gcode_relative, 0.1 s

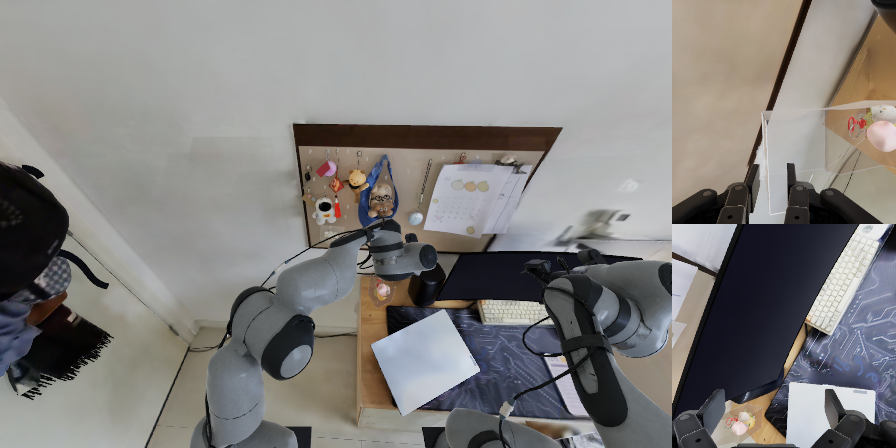R 356 -494 449, 49 1 -87, -79 -42 -45, 89. L 598 -85 290, 60 25 -76, -71 -29 -64, 27. Camera -63 75 1153, 70 1 -71, 0 -100 -2

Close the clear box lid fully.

T1 G91 G1 X0.0 Y0.0 Z0.0 A0.0 B0.0 C0.0 S89.6
T2 G91 G1 X-7.3 Y-3.7 Z0.2 A-0.1 B0.4 C-0.1 S27.7
